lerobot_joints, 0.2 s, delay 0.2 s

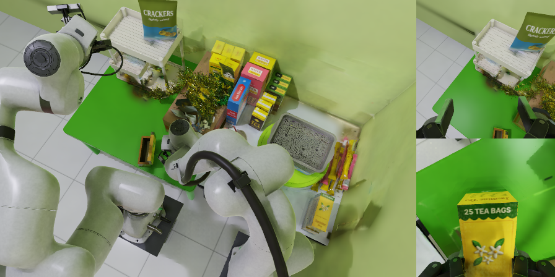R joints 47 23 11 -134 -10 156 -90, 265 190 4, 0 0 -100, 37 93 0, 54. L joints 10 -62 19 -144 29 127 -16, 317 509 543, 58 40 -71, 57 -82 1, 91. Camera -68 -78 1239, 35 17 -92, 43 -90 0
{"right_j1.pos": 47.0, "right_j2.pos": 23.2, "right_j3.pos": 10.7, "right_j4.pos": -133.8, "right_j5.pos": -10.1, "right_j6.pos": 156.1, "right_j7.pos": -90.1, "right_grip.pos": 60, "left_j1.pos": 10.0, "left_j2.pos": -61.8, "left_j3.pos": 18.7, "left_j4.pos": -144.0, "left_j5.pos": 29.0, "left_j6.pos": 127.4, "left_j7.pos": -16.0, "left_grip.pos": 100}

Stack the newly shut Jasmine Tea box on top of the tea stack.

{"right_j1.pos": 47.1, "right_j2.pos": 22.5, "right_j3.pos": 10.5, "right_j4.pos": -134.3, "right_j5.pos": -10.2, "right_j6.pos": 156.0, "right_j7.pos": -90.0, "right_grip.pos": 59, "left_j1.pos": 10.0, "left_j2.pos": -61.8, "left_j3.pos": 18.7, "left_j4.pos": -144.0, "left_j5.pos": 29.0, "left_j6.pos": 127.4, "left_j7.pos": -15.9, "left_grip.pos": 100}
